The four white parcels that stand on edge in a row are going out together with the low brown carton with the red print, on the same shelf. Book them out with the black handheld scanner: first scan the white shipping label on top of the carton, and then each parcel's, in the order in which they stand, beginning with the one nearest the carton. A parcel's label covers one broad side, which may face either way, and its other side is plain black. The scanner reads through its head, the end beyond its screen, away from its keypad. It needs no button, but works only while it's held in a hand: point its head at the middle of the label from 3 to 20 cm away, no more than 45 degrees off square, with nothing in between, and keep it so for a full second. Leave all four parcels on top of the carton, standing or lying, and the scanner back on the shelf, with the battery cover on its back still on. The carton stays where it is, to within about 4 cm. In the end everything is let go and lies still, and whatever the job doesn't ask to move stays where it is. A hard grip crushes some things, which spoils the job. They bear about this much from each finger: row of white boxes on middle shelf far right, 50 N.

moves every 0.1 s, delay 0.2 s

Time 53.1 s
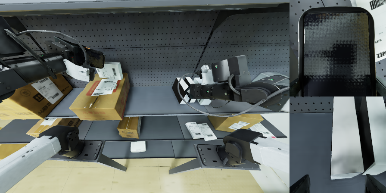C544 R560574336491564577600507506060 L436529343524513596460592498071

R505502498
R504502498
R504501498
R503501499
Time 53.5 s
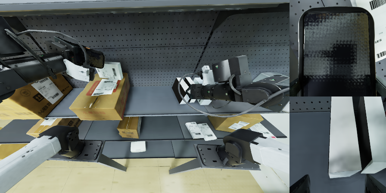C544 R560574336491564576600507506060 L436529343524513596460592498071

R503501499
R502501500
hold
hold
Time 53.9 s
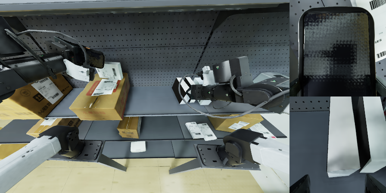C544 R561575335492564576600506506060 L436529343524513596460592498071

hold
hold
hold
hold
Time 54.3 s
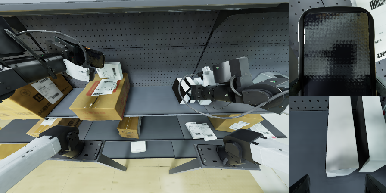C544 R561575335492564576600505505060 L436529343524513596460592498071

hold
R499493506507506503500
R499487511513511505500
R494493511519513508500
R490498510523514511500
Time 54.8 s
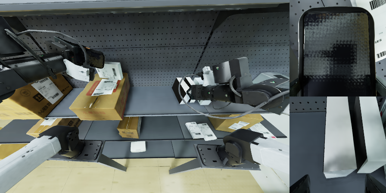C544 R561575336495562579600505502060 L436529343524513596460592498071

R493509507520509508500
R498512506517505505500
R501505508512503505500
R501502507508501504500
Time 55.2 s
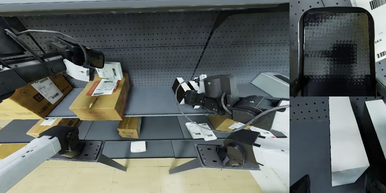C544 R558580336498550586600508498060 L436529343524513596460592498071

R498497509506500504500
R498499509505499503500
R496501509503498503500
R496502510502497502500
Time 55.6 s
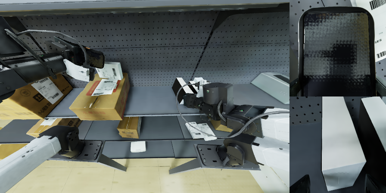C544 R560584337499544590599510496060 L436529343524513596460592498071

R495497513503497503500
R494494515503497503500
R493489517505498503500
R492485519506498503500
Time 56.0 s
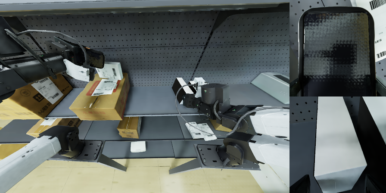C544 R561587340500546589599510495060 L436529343524513596460592498071

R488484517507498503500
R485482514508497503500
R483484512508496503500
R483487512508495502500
